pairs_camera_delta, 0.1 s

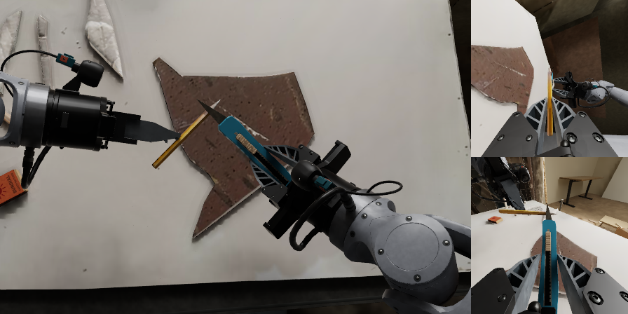R 35 1 760, -63 -46 62, 67 -73 14, 25. L -82 -22 735, 94 14 31, 30 8 -95, 7. Camera 854, 1 -18 -98

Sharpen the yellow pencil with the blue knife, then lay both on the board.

R: position x=+6 y=-6 z=+6 rotation rx=-0.2 ry=+0.1 rz=+0.0 grip=-25 | L: position x=+2 y=-1 z=-2 rotation rx=+0.1 ry=+0.3 rz=+0.0 grip=-7
